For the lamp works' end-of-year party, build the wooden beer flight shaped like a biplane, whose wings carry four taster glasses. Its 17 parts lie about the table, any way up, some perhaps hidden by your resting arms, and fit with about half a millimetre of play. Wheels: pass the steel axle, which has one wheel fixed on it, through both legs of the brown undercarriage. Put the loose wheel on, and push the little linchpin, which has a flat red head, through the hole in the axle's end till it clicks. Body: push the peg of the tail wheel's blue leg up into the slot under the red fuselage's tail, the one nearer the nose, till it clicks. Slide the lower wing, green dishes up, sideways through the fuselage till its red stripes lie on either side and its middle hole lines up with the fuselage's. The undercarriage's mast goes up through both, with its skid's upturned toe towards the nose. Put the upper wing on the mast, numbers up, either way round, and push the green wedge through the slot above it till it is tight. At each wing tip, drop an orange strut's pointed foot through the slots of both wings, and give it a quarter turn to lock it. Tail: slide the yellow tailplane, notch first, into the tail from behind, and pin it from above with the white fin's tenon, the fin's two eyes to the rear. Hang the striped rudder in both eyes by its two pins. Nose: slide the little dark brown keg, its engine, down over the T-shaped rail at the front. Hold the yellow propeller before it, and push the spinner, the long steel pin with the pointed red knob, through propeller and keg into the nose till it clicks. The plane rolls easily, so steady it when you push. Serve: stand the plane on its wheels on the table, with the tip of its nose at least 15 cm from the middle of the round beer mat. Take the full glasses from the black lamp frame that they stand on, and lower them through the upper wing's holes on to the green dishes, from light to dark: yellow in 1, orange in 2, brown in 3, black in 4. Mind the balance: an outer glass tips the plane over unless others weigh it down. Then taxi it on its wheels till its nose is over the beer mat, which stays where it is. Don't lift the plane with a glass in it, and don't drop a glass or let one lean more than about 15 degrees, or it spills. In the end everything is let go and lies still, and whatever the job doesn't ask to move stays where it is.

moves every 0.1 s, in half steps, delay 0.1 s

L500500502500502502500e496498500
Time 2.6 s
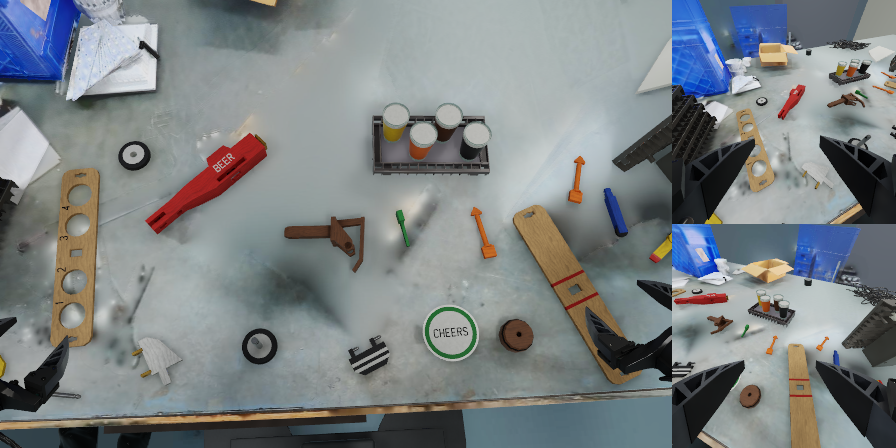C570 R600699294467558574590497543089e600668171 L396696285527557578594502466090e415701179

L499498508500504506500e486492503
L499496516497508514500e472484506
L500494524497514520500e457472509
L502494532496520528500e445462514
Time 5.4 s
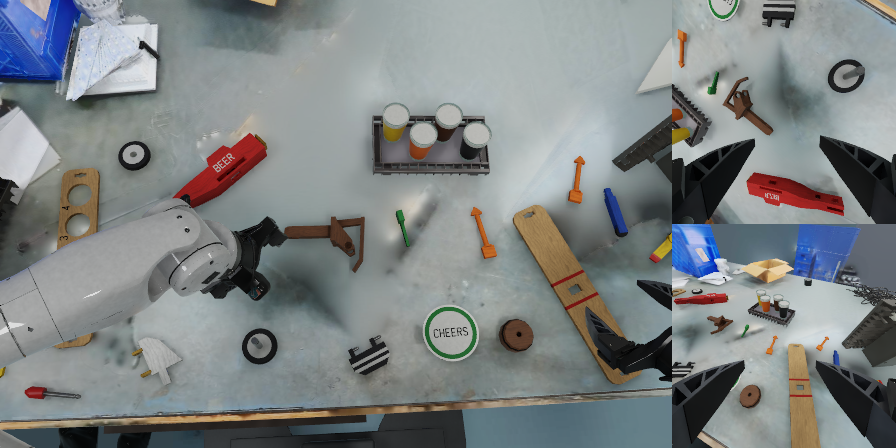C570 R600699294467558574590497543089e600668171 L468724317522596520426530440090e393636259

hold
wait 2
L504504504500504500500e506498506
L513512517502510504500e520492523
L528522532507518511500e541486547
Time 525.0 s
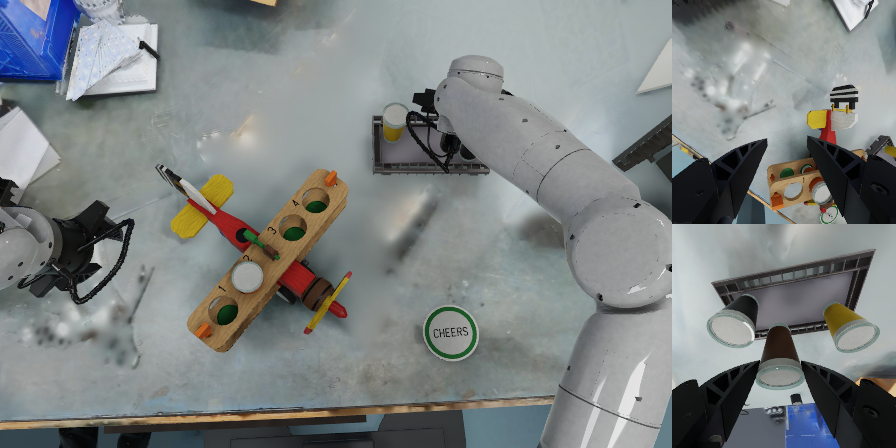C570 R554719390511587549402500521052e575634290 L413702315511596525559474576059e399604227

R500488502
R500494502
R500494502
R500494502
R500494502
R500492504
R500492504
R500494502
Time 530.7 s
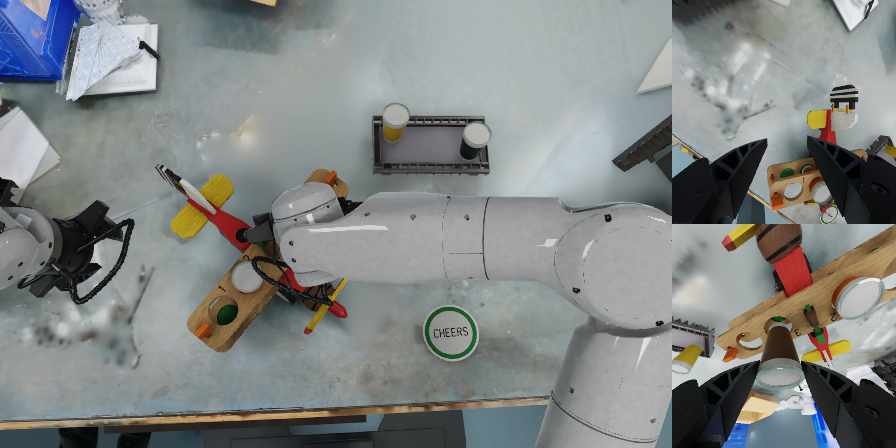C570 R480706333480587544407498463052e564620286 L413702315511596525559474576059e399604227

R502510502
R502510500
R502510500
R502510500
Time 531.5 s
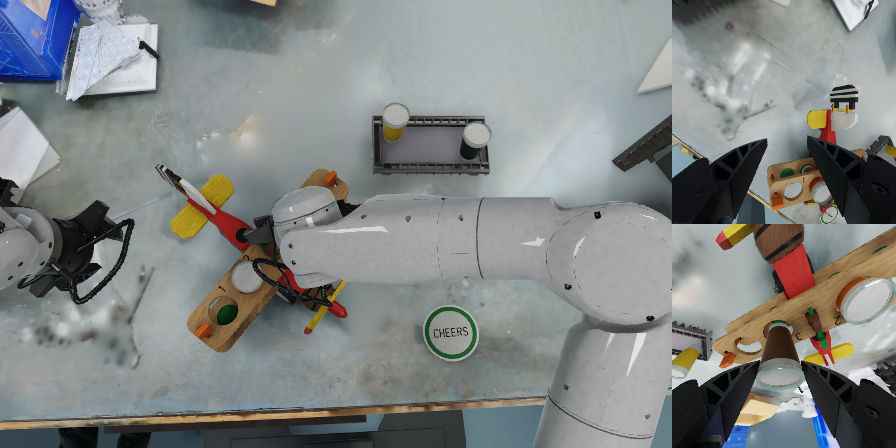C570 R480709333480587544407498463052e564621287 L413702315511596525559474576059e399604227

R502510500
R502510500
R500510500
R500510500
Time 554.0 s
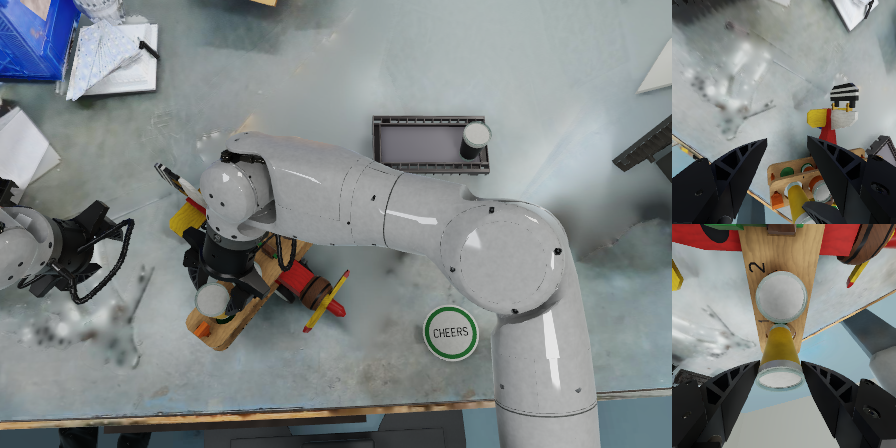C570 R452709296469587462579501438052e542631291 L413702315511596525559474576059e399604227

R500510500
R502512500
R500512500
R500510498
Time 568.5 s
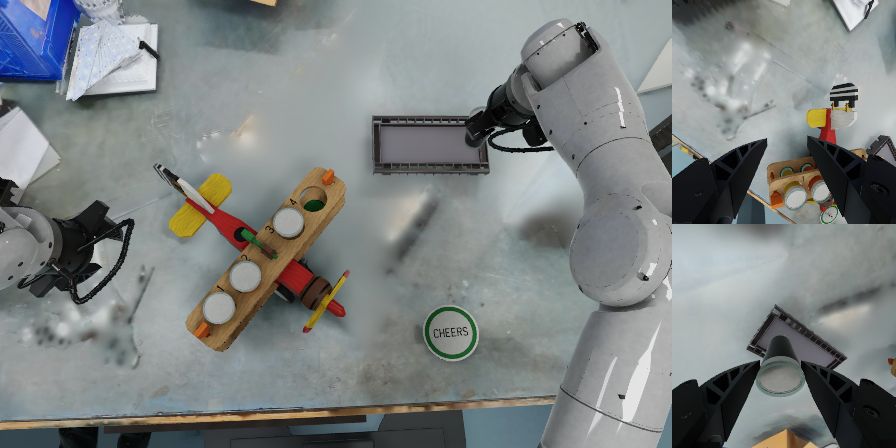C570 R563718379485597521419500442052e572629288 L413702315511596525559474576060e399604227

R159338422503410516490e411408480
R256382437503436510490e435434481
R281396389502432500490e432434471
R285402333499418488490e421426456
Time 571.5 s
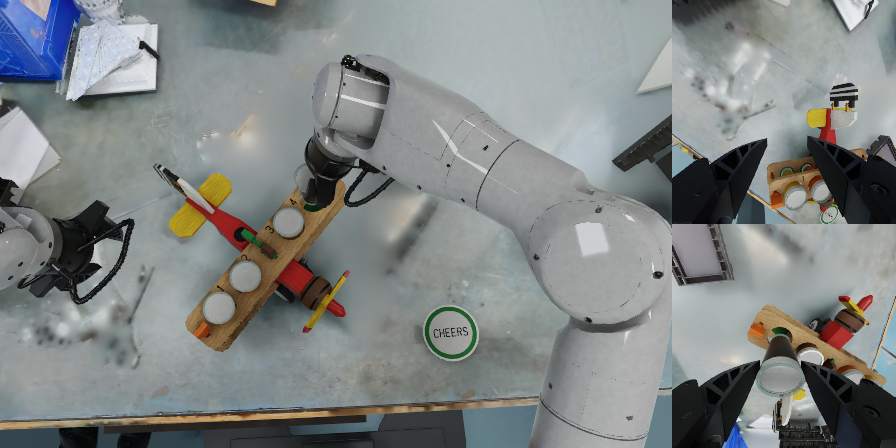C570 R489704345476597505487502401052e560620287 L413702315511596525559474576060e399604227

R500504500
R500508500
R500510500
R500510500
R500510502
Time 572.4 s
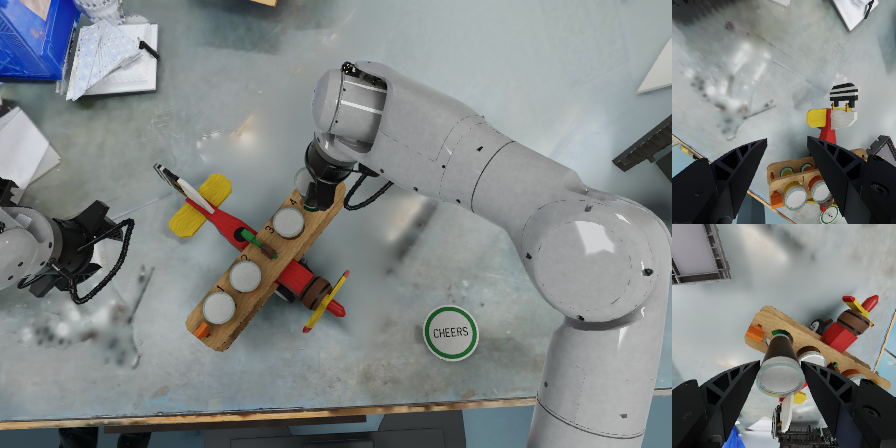C570 R489708345476597505486502401052e559621287 L413702315511596525559474576060e399604227

R500508500
R500508500
R500510500
R500510500
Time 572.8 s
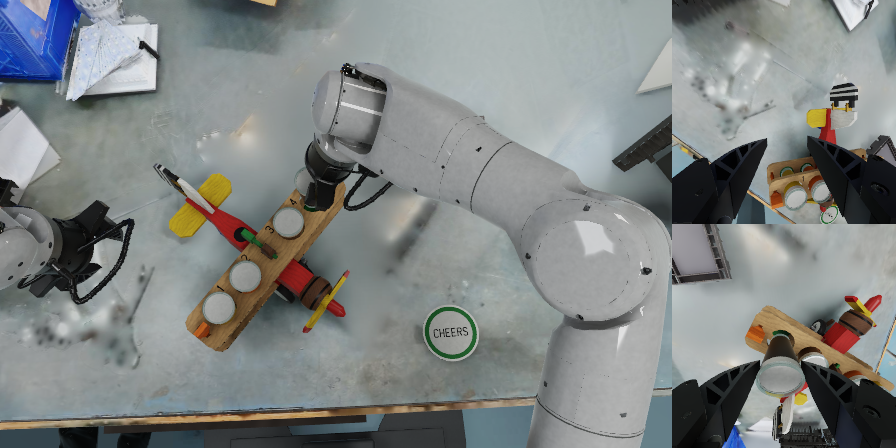C570 R489709345476597506487502401052e559621287 L413702315511596525559474576060e399604227

R502510500
R502510500
R502510500e490496499
R500510498e488496499
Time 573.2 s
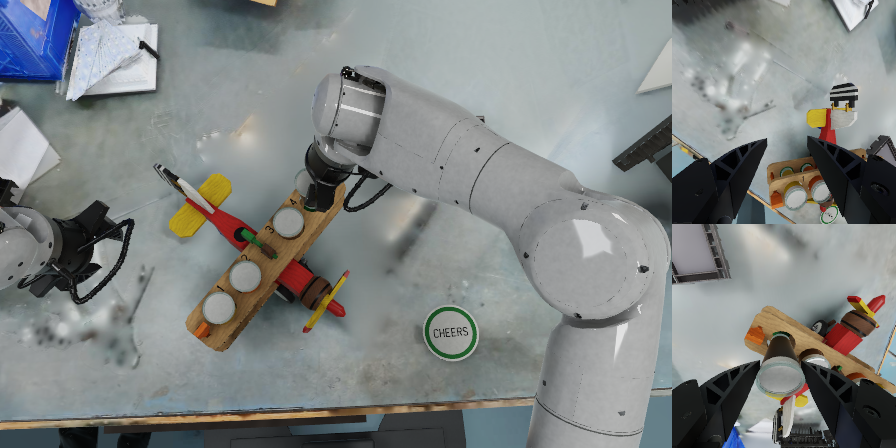C570 R489711345475597505486502401052e558622288 L413702315511596525559474576060e399604227

R502508502
R502506500
R502508500
R502510500
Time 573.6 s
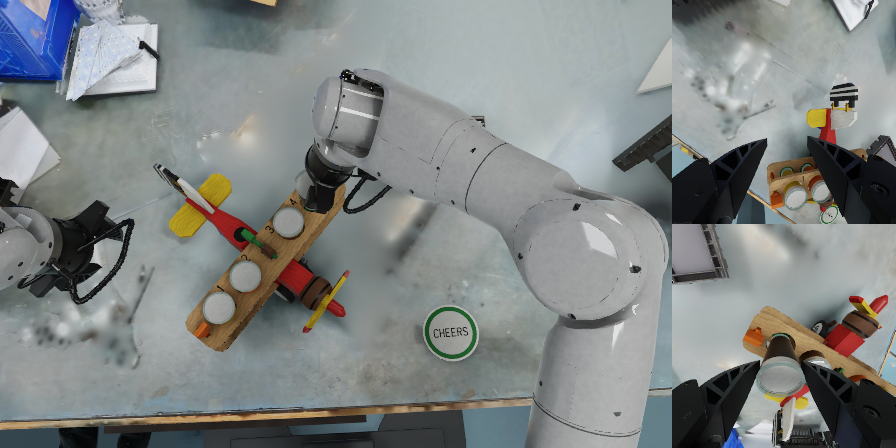C570 R489712345476597506487502401052e558621288 L413702315511596525559474576060e399604227

R502510500
R502510500
R500510500
R500510500
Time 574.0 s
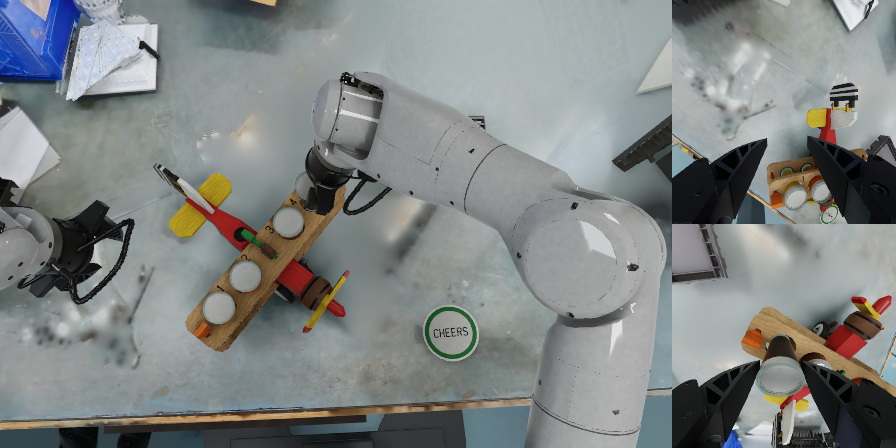C570 R489713345476597506487502401052e558622288 L413702315511596525559474576060e399604227

R502510500
R502510500
R502510500
R500506500
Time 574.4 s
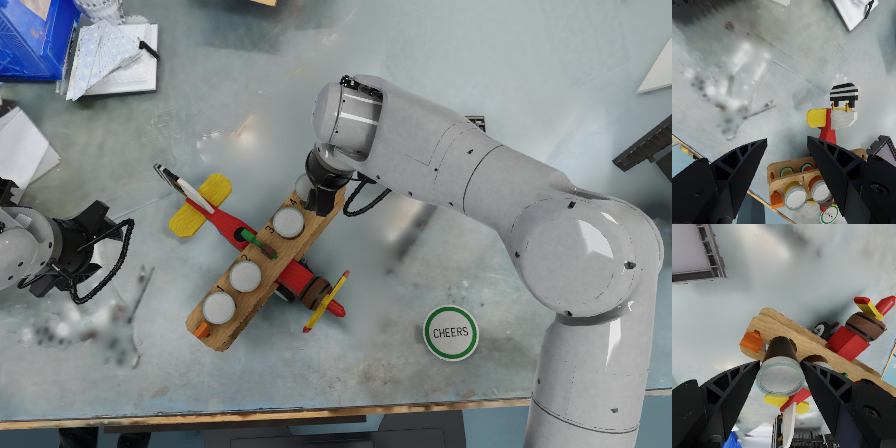C570 R489715345476597506487502401052e557623288 L413702315511596525559474576060e399604227

R500506500
R500508500
R502506500
R502506500
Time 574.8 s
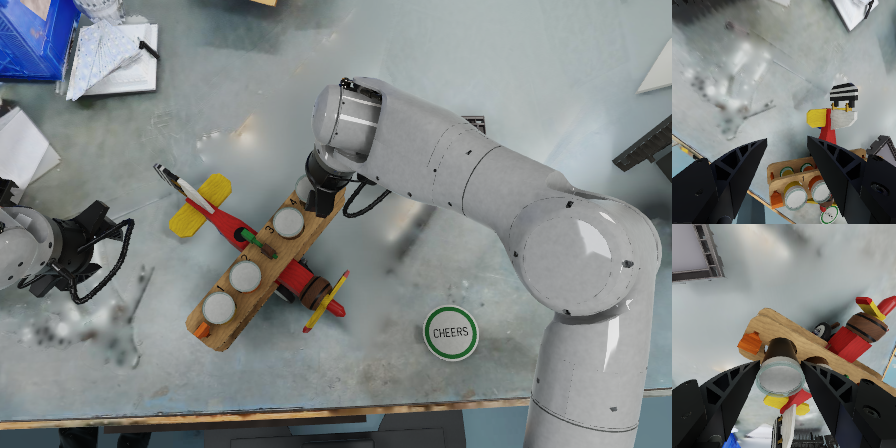C570 R489716345476597505487502401052e557623289 L413702315511596525559474576060e399604227

R500508500
R502506500
R502506500
R500508500
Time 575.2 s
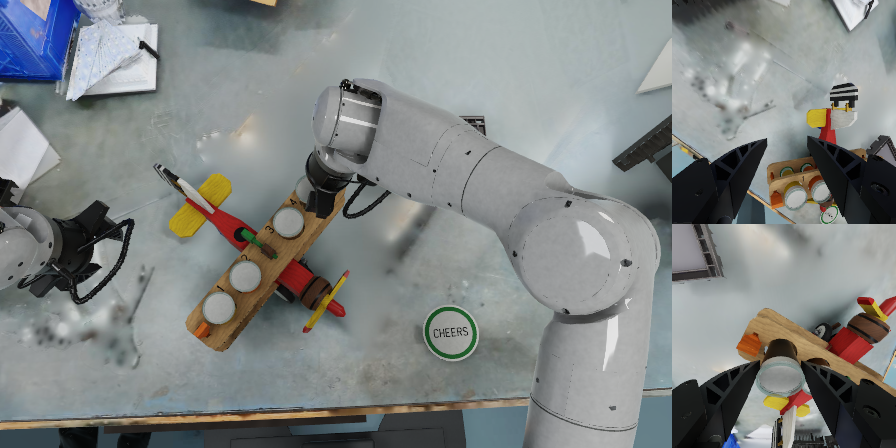C570 R489716345476597505487502401052e557624289 L413702315511596525559474576060e399604227

R502508500
R502506500
R500508500
R500508500
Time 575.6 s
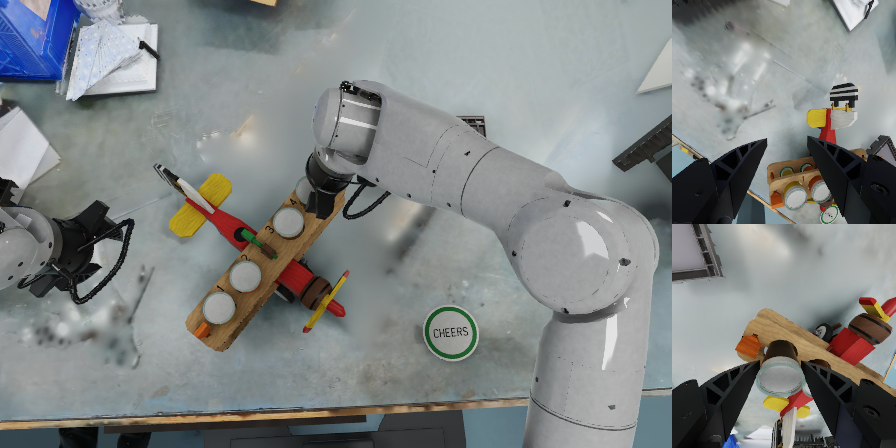C570 R489718345476597506487502401052e557624289 L413702315511596525559474576060e399604227

R502504500
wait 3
R502504500
R500506500
R500508500498500500490
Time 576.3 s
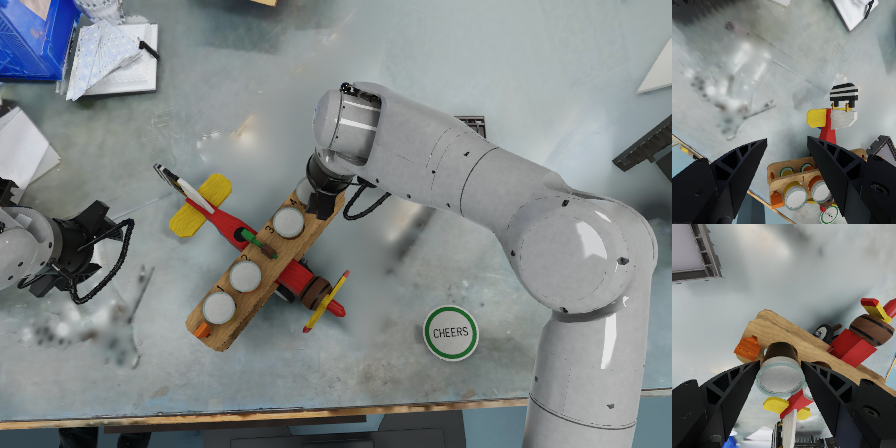C570 R489718345476597505487502401052e557625289 L413702315511596525559474576060e399604227

R500510500
R500508500
R502508500
R502508502
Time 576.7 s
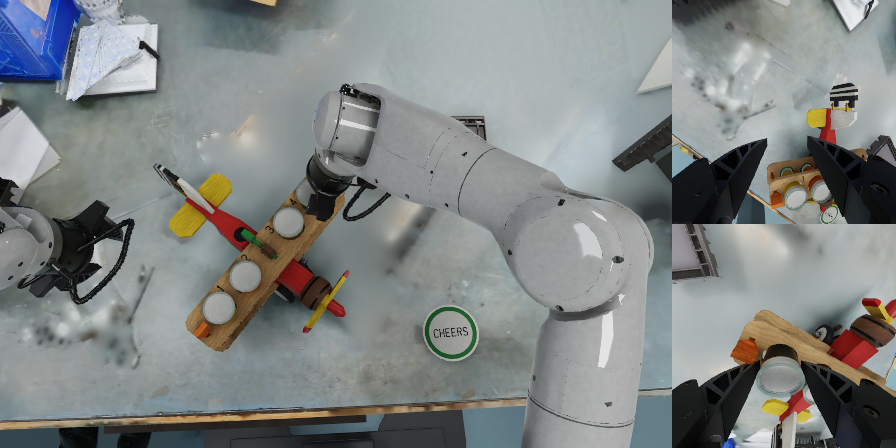C570 R489720345476597504487501401052e557626290 L413702315511596525559474576060e399604227

R502510500
R502506502
R500506500
R500506500
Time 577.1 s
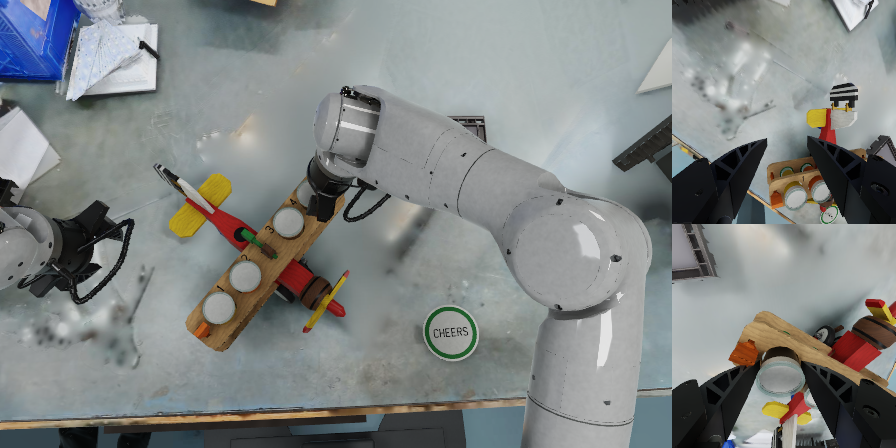C570 R489721345476597504487501401052e557626290 L413702315511596525559474576060e399604227

R500506500
R500506500
R500504500
hold
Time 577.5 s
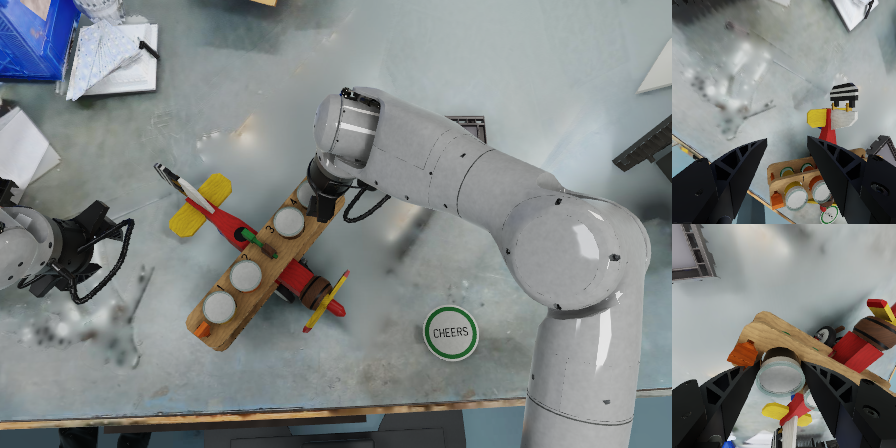C570 R489722345476597505486501401052e557627290 L413702315511596525559474576060e399604227

hold
hold
R500502500500500500514
R500502500500500500513
R500502500500500500511
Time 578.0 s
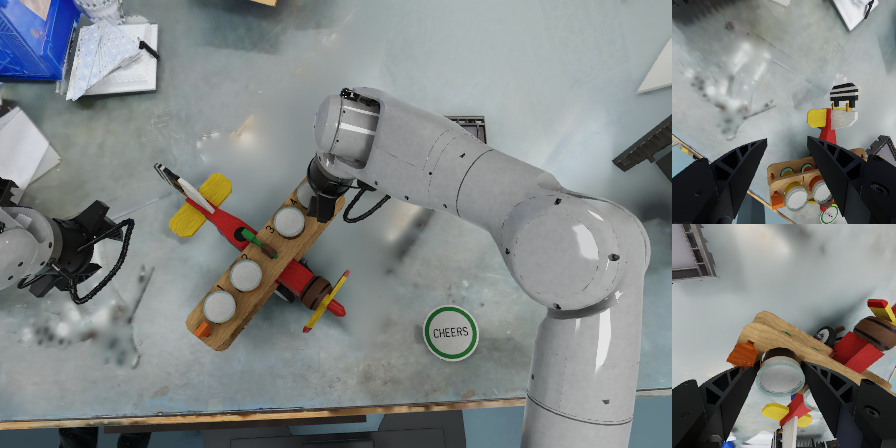C570 R489722345476597505487501401063e557627290 L413702315511596525559474576060e399604227

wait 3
R504490500
R506480498
R508472499
R508472499
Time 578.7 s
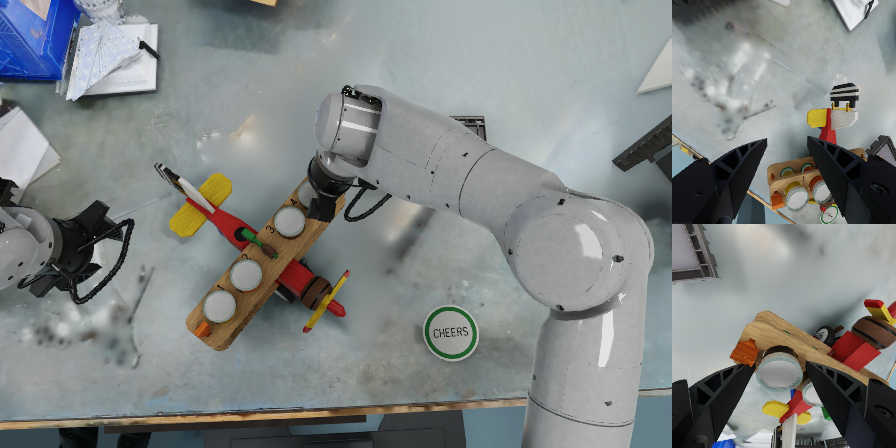C570 R490719345476597505487501401063e557625290 L413702315511596525559474576060e399604227

R508474499
R508476499
R504486498
R502494498
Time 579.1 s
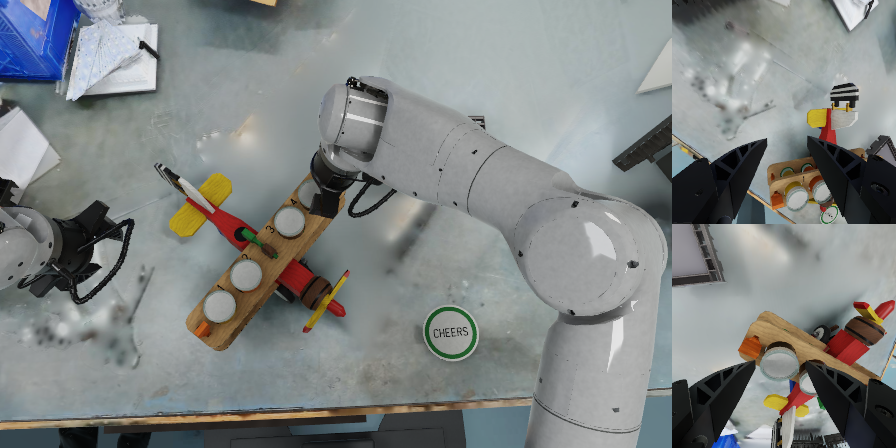C570 R491715345476597505486502401063e559623288 L413702315511596525559474576060e399604227

hold
hold
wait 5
R536482506e524492494
R613446516e578474471
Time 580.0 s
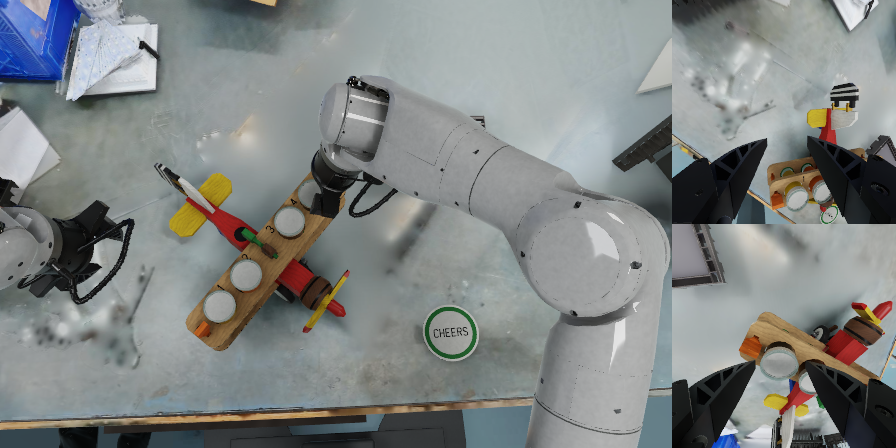C570 R493714345476597504487501401063e563621286 L413702315511596525559474576060e399604227

R669420514e620464450
R646436504e604474451
R564472496e548492475
R512496495
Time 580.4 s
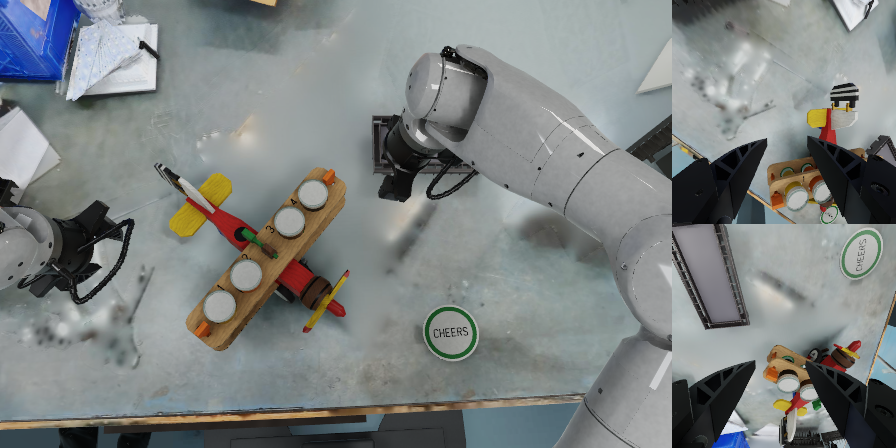C570 R519702346476597505486502401063e577617280 L413702315511596525559474576060e399604227

hold
hold
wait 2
L500500504e502500506
L501498516498500506500e508496523
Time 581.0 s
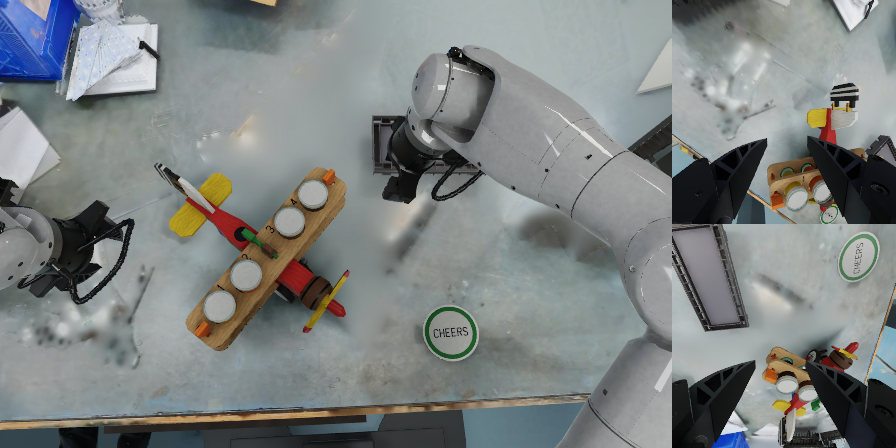C570 R519702346476597504486501401063e578617280 L413702315511596525559474576060e400604229

L506498534495498514500e517492547
L517502549493498518500e525494570
L538510555491500517500e532500588
L564520557489502515500e537510601
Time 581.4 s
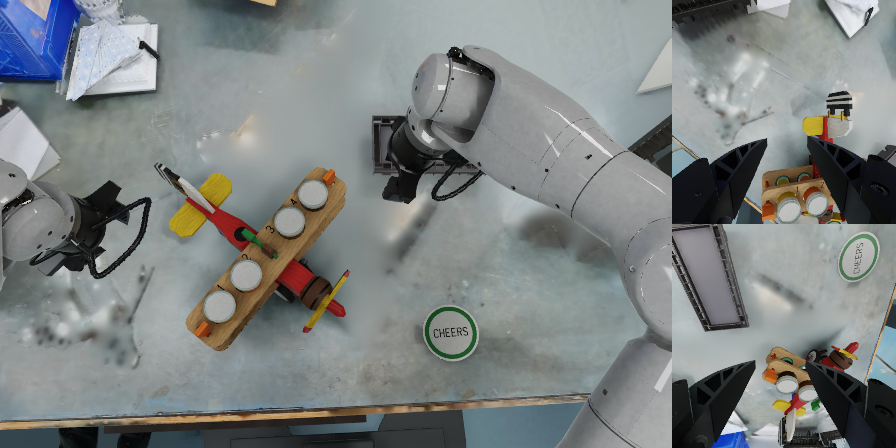C570 R519702346476597504486501401063e578617280 L417701324499598521560483578060e404604240

L591532552485502511500e541522609
L613546542484502505500e542534611
L628556527482504501500e543546605
L630556509480502497500e540552593
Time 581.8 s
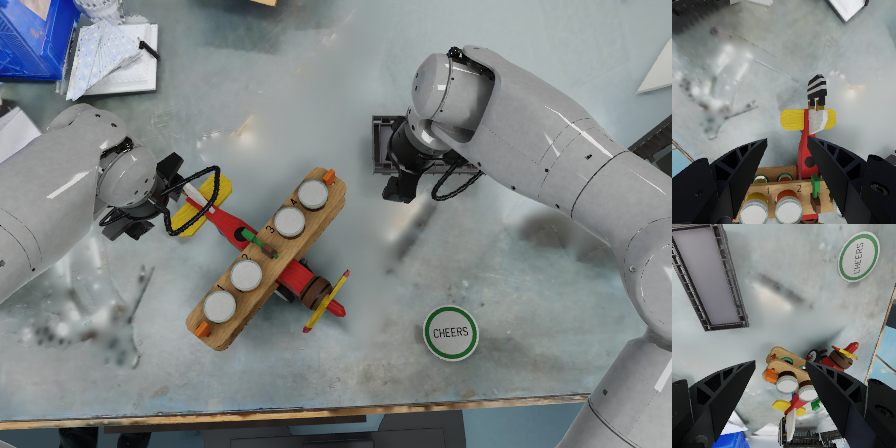C570 R519702346476597505487501401063e578617280 L437708333494599511561494579060e411609259

L623552496480502493500e535552577
L597542489483502491500e526544556
L559528490488500493500e516528533
L524512496e507512513
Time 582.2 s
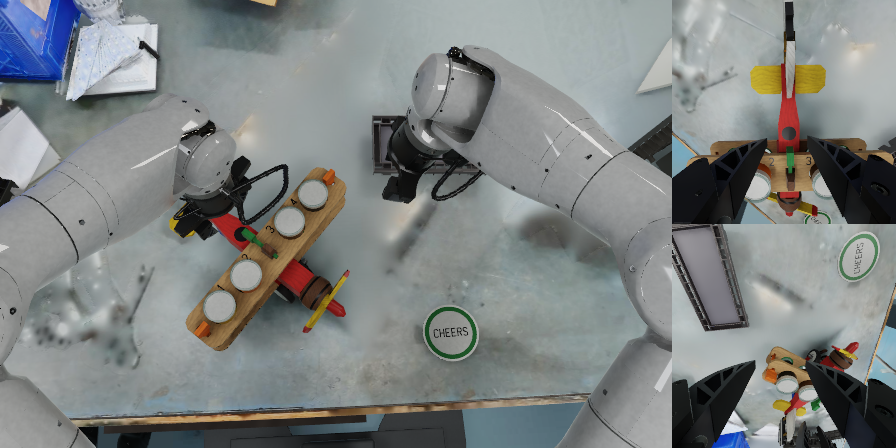C570 R519702346476597505487501401063e578617280 L457715332500600500562500579060e417616271

L506504498
hold
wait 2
L500510500
L500518500
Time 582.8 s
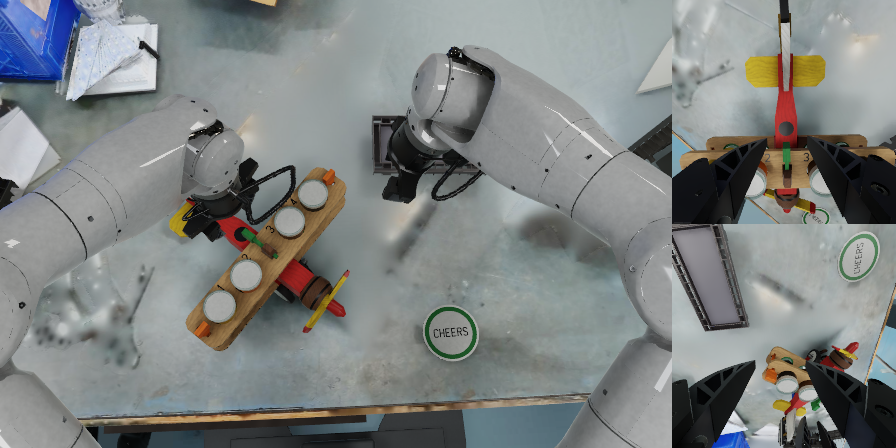C570 R519702346476597505487501401063e578617280 L458716332500600500561500579060e417618273

L498524500
L498526500
L498526500
L498526500
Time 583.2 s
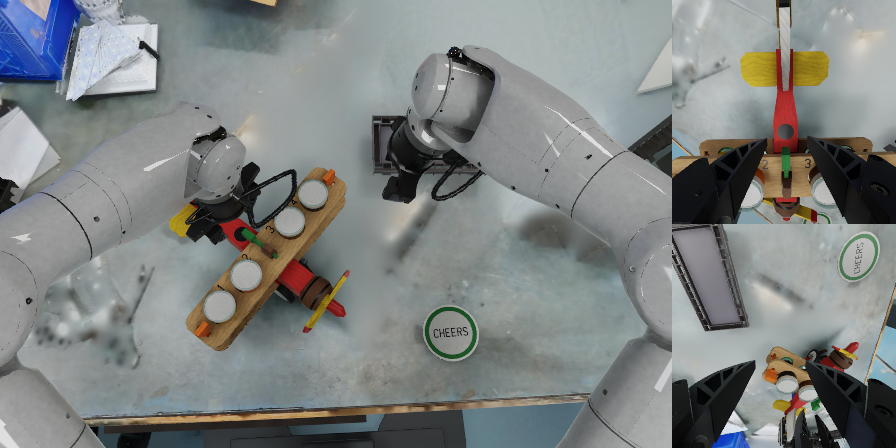C570 R519702346476597505487501401063e578617280 L458721332500600500561500579060e418619274

L498526500
L498526500
L498516500
L496514500
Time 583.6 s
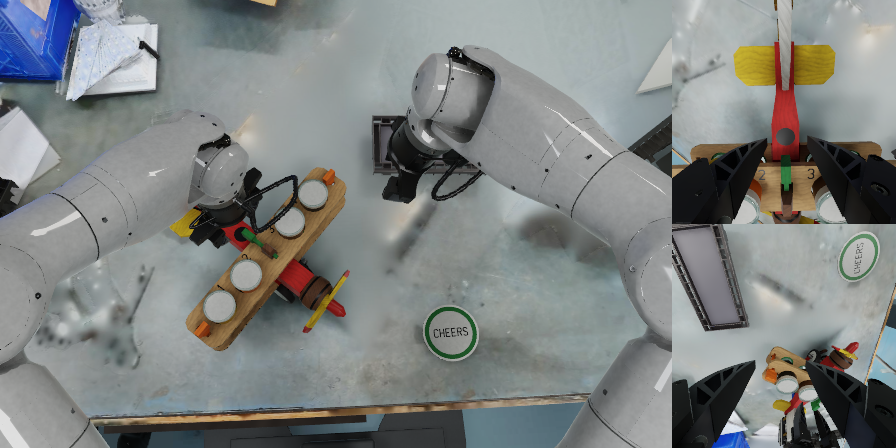C570 R519702346476597505487501401063e578617280 L458725332500600500561500579060e418621276

L498518502
L498518500
L498516500
L498514500
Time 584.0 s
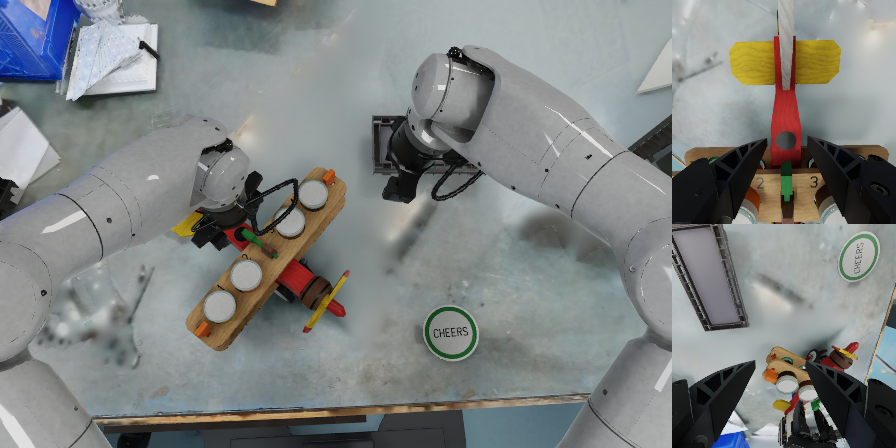C570 R519702346476597505487501401063e578617280 L458728332500600500561500579060e418622276

L496516500
L498512500
L498512500
L498510500
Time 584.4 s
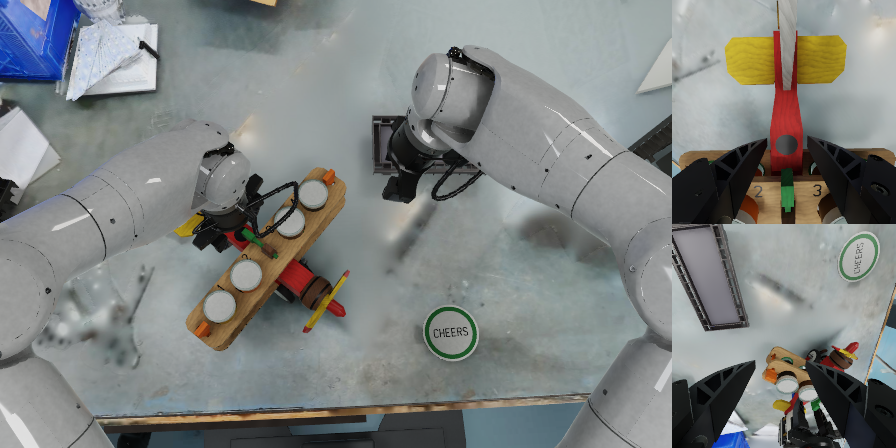C570 R519702346476597505487501401063e578617280 L458731332500600500561500579060e418623277

L498512500
L498510500
L498510500
L498506502
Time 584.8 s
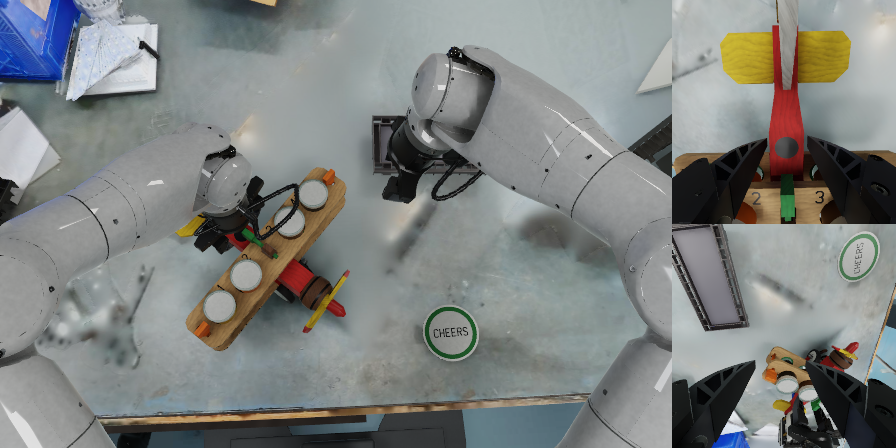C570 R519702346476597505487501401063e578617280 L458732332500600500561500579060e419624278

L498506502
L498506502
L498508500
L498508500
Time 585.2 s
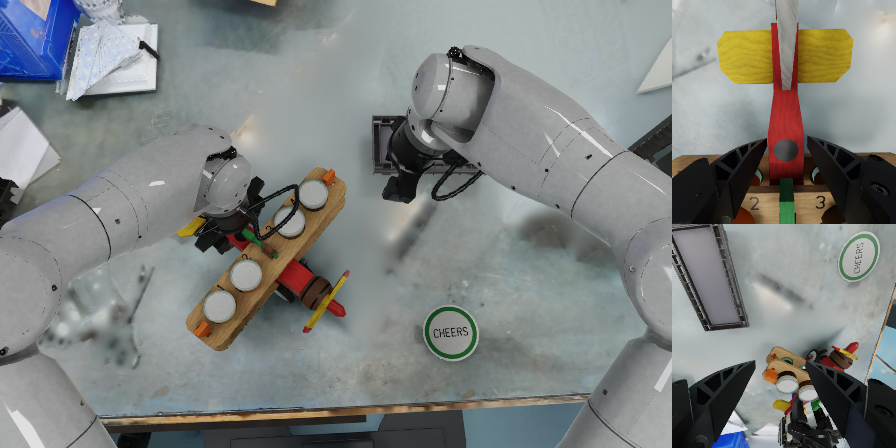C570 R519702346476597505487501401063e578617280 L458733332500600500561500579060e419625278

L498508500
L498506500
L496506500
L498506502
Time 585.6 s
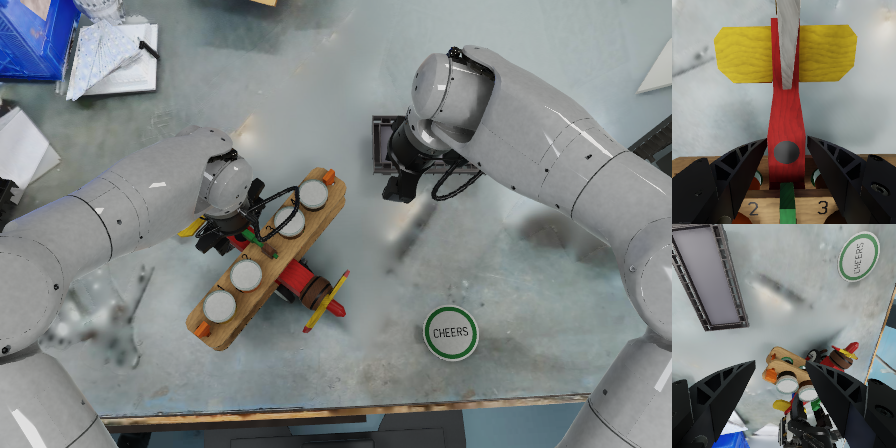C570 R519702346476597505487501401063e578617280 L458735332500600500561500579060e419625278

L498506500
L498506500
L498506500
L498508500
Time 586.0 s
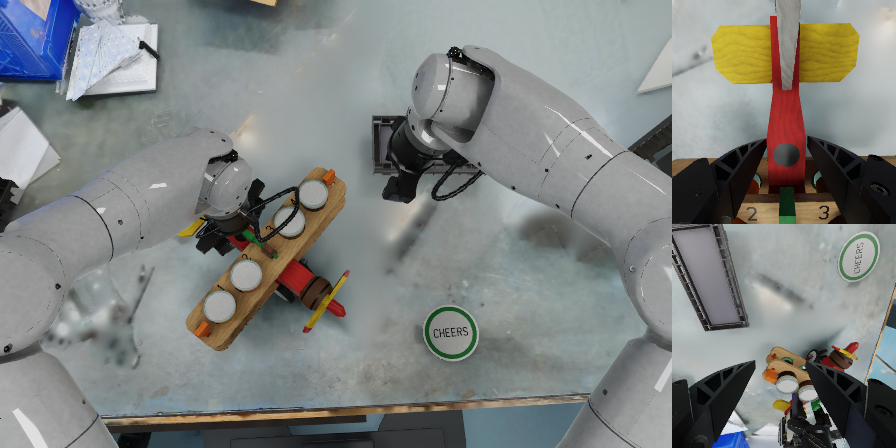C570 R519702346476597505487501401063e578617280 L458735332500600500561500579060e419626279

L498506500
L498504500
hold
L498502502502500500460
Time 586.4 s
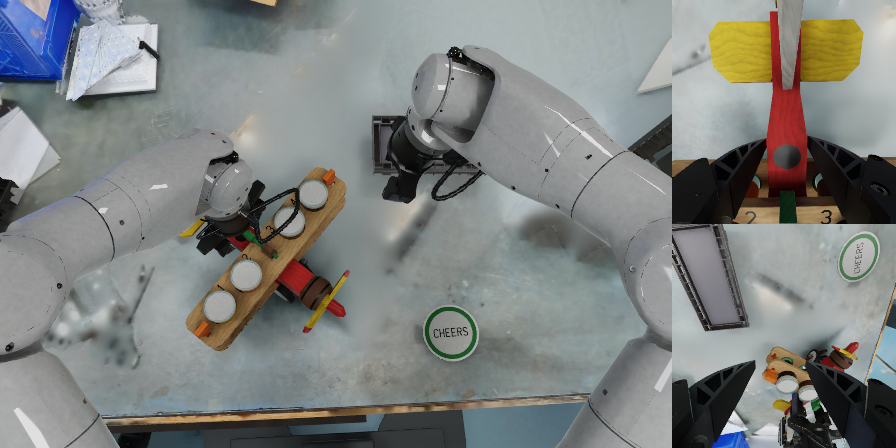C570 R519702346476597505487501401063e578617280 L458736332500600500561500579060e419626279

L498502500500500500460
L498500498500500500460
L500500500500500500461
L500500500500500500461
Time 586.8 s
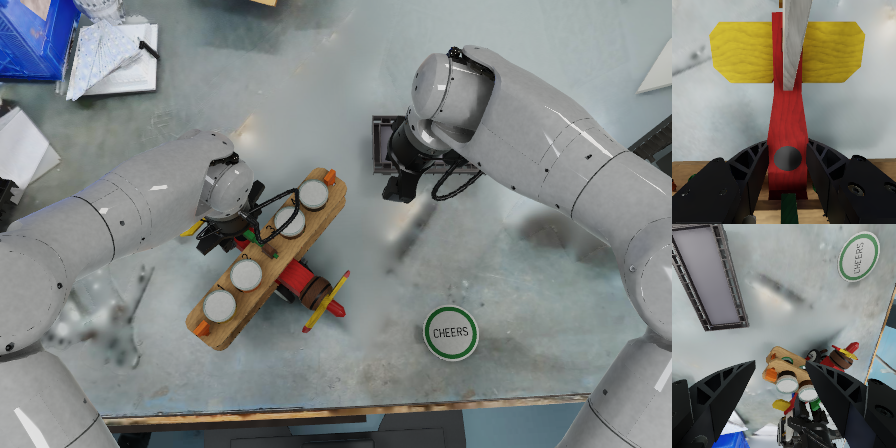C570 R519702346476597505487501401063e578617280 L458736332500600500561500579040e419626279

L498500500500500500461
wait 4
L500500496500498500490
L503500492500496500490
L507500486500494498490
L511500483500492498490
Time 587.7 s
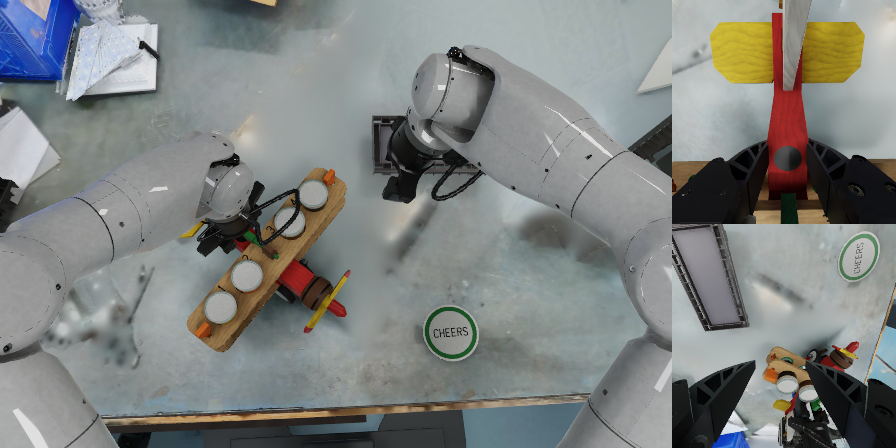C570 R519702346476597505487501401063e578617280 L458736332500600501559500580040e419626278

L516500477498490498490
L518502473498488498490
L520502471498488498490
L520500471498488500490
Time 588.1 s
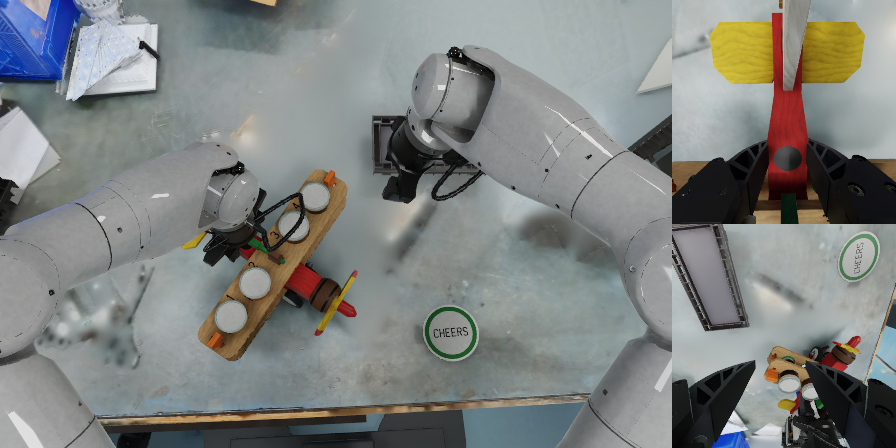C570 R519702346476597505487501401063e578617280 L460736327500600501553499585040e418625278

L516500477498490500490
L518502477498492498490
L520502473500488498490
L520500473500490498490
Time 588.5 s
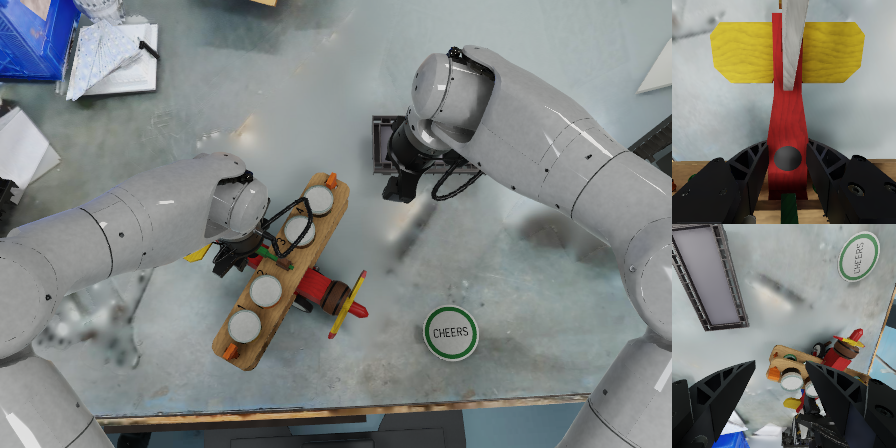C570 R519702346476597505487501401063e578617280 L463736323500600501545499589040e418624277

L520500475498490498490
L520502475498488500490
L520502477498490500490
L522500475498490498490
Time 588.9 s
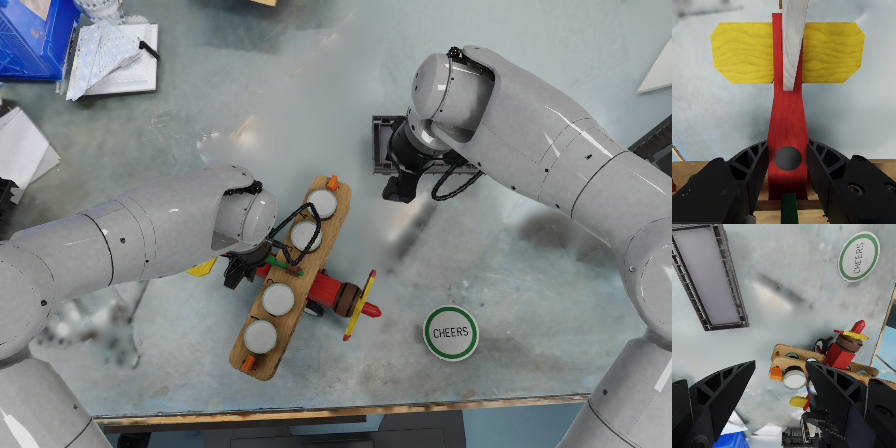C570 R519702346476597505487501401063e578617280 L466736320500600501538499592040e417624277

L524500474498488498490
L522502477498490498490
L521502479498492500490
L526502478498490500490
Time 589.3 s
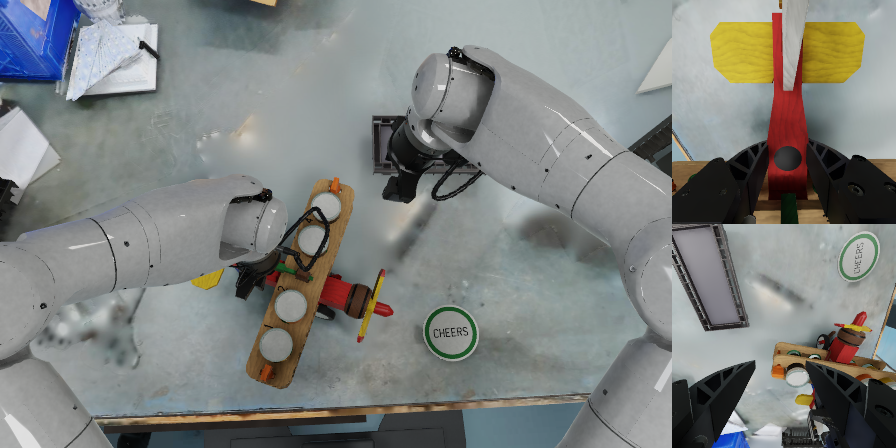C570 R519702346476597505487501401063e578617280 L470736316500600501530499595040e418624277

L523500480498494498490
L525500482498496498490
L527502482498494500490
L527502486
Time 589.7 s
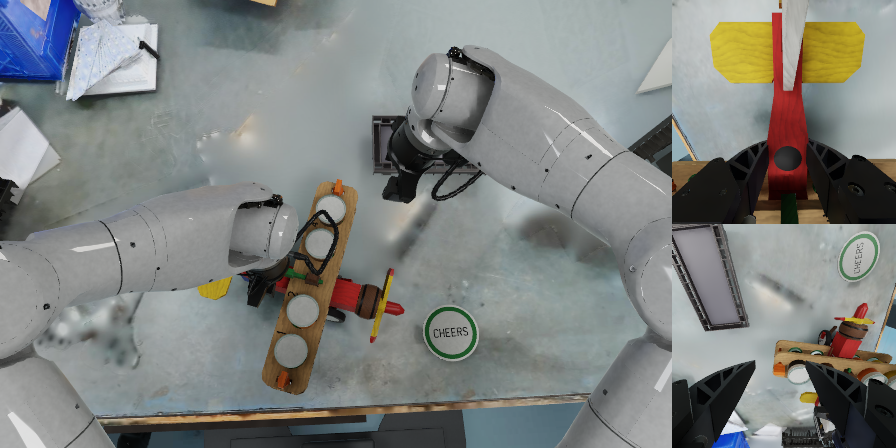C570 R519702346476597505487501401063e578617280 L474736313500600501525499597040e419625278

L525502486
L527500486500498500490
L525500488
L527502488
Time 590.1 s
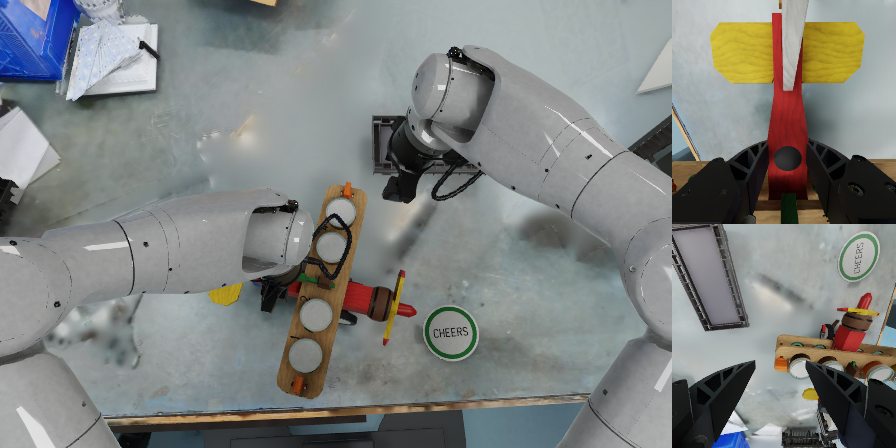C570 R519702346476597505487501401063e578617280 L479736311500600501524499597040e421626279

L529502488
L525500490
L525500490e524490506
L529502488e528488506
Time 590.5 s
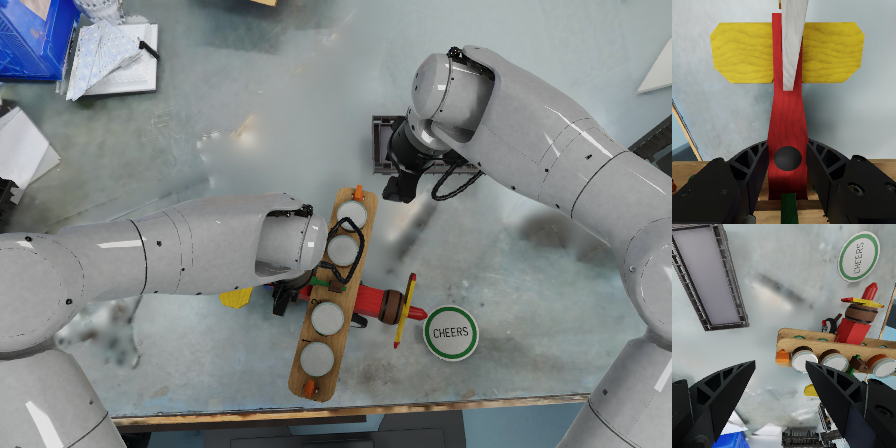C570 R519702346476597505487501401063e578617280 L483736310500600501524499597040e424626281

L525500490
L521500491
L523500490
L527502490
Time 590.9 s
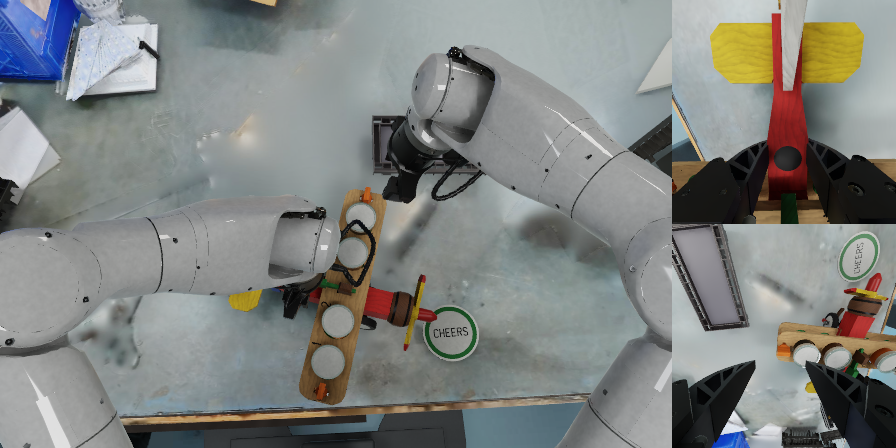C570 R519702346476597505487501401063e578617280 L487736309499600501524499597040e428624282

L525502490e526488504
L523500490e528484502
L517500493
L515502493
